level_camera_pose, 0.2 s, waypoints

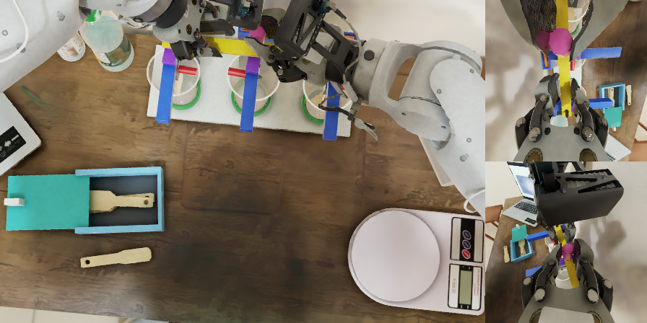R 16 761 296, -88 28 40, 41 0 91, 21. L -39 810 300, 47 88 -7, -14 0 -99, 20. Camera 1007, 0 99 16, 100 0 0
R504690324412528540541500591021 L490703325547588493486500401020

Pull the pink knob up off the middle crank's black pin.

R504688324412527540541500591000 L490703325546588493486500401000
